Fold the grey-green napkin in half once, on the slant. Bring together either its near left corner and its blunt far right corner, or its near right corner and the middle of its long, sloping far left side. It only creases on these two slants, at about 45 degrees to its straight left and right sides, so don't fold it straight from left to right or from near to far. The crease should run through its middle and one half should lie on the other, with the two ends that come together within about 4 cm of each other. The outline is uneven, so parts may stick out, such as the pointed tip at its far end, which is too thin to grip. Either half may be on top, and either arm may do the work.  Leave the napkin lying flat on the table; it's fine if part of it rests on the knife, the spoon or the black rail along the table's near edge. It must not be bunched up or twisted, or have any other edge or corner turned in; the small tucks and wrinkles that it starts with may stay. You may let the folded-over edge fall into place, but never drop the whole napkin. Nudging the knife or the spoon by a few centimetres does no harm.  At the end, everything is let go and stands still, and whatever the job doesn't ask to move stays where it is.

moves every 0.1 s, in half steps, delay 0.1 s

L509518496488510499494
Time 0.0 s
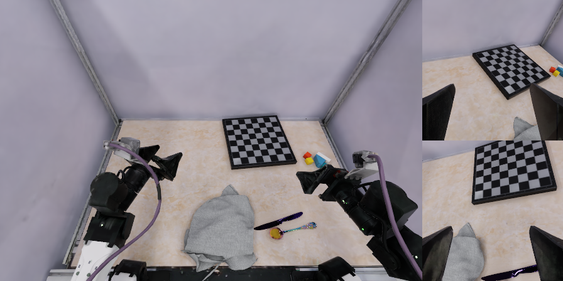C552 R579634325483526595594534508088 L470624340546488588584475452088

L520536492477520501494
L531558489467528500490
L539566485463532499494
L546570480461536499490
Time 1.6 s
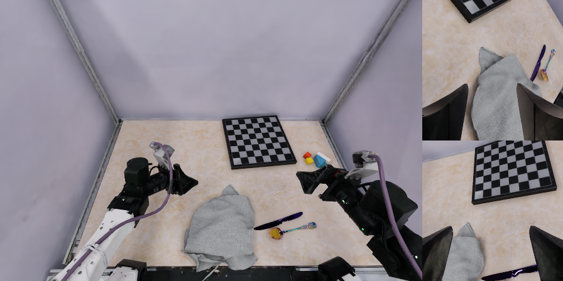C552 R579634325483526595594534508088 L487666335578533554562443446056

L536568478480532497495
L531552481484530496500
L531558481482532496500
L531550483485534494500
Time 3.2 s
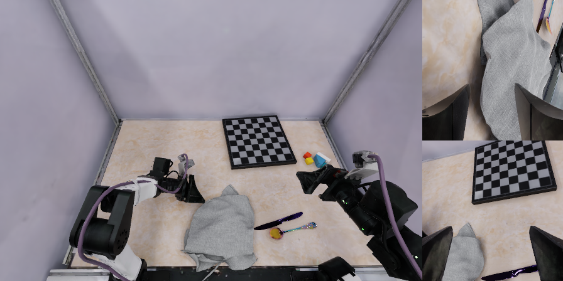C552 R579634325483526595594534508088 L494696330588547509546423456052

L511484498498514491500
L509480498500510490500
L510476500502508490500
L510476502502508490500
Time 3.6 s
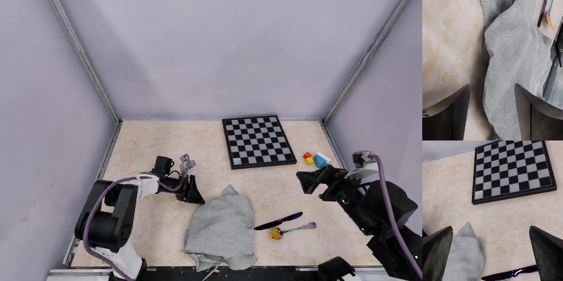C552 R579634325483526595594534508088 L494698330588547505545422457052

L510476502502508490500
L509478504504506491500
L506486499502504492500
L503496497
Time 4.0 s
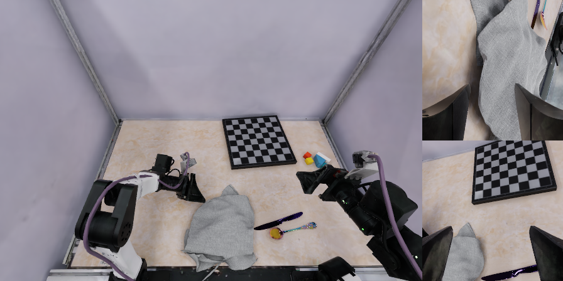C552 R579634325483526595594534508088 L495695330590544504541421454052

hold
hold
hold
hold
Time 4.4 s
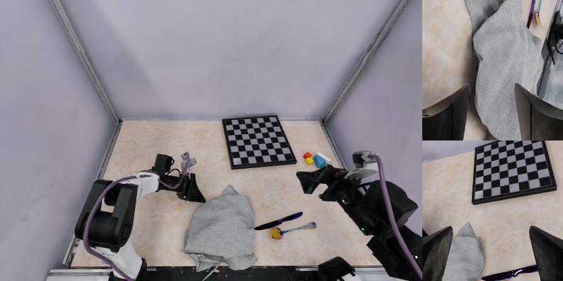C552 R579634325483526595594534508088 L495694330590543503539420454052

L505516497
L510528494
L512534493
L509538488
L505534489
L502530492
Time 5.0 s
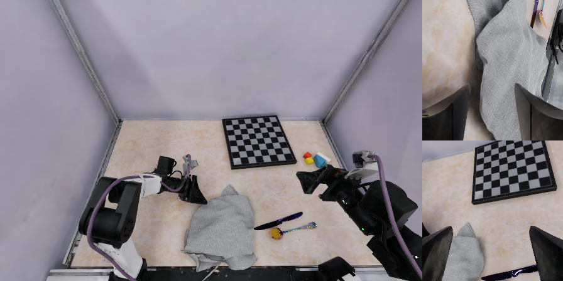C552 R579634325483526595594534508088 L497698330591542502538420453052

L502528492497498503482
L502528492497498503482
L500526492497498503486
L500524490497496503481
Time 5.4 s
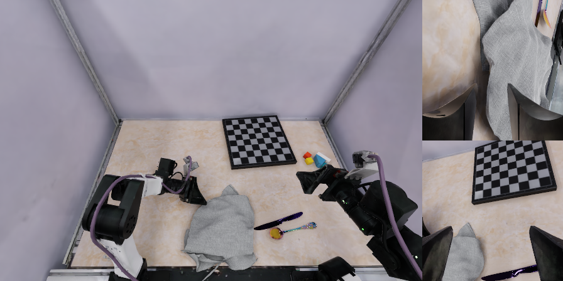C552 R579634325483526595594534508088 L497701330591542502538421453034

L500524490497496503481
L500520490497496503471
L500518492497496503483
L498514491495496505490
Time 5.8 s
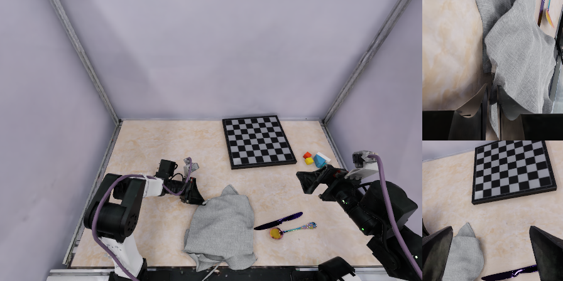C552 R579634325483526595594534508088 L497702330591542503538421452009

L498514491495498505491
L498514491495498505491
L498514491495498505491
L498512491495498505491
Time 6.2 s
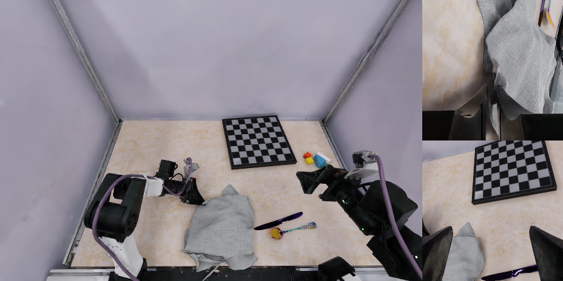C552 R579634325483526595594534508088 L497702329591542503538421452009

L498510491497498503491
L497510495
L497508497
L498506500
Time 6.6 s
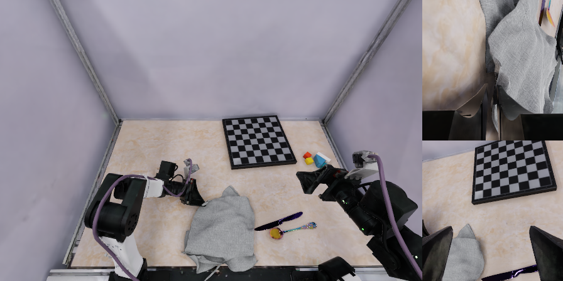C552 R579634325483526595594534508088 L497703329591542503538420453009

L498506500
L498506500
L498506500
L498504500
L498504500
L498504500
L498504500
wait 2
L493476504508498510491
L489448510517498516491
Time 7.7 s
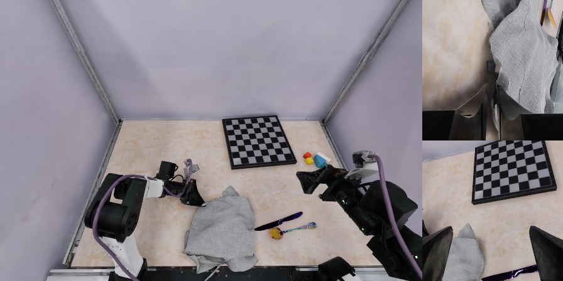C552 R579634325483526595594534508088 L497703329590543503539420454009

L487416513529500525491
L490388518541502528491
L497368522549504528491
L503358523551504527491
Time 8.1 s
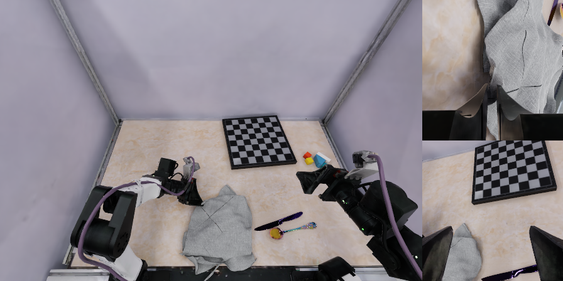C552 R579634325483526595594534508088 L495694328582557510552435445009

L507362512551504529491
L512368503548504530491
L519378488544502529491
L525384481545502527491
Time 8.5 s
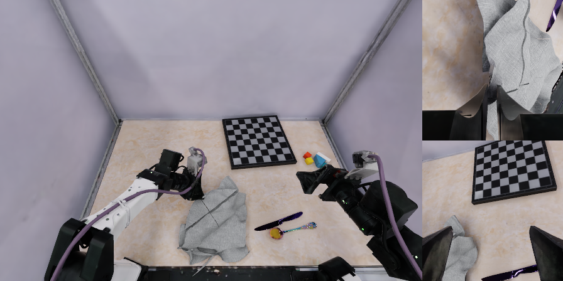C552 R579634325483526595594534508088 L497679327571567521560459431009

L533398473542500522491
L538410468542498520491
L543428467541494518491
L547438466540492514491
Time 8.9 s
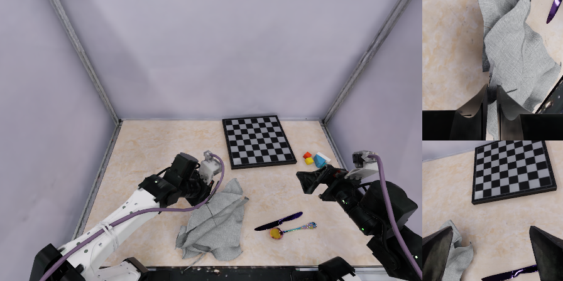C552 R579634325483526595594534508088 L503672317560574530560483422009

L548450470540490512491
L550462473541488510491
L547474476543486510491
L544484480543486510491
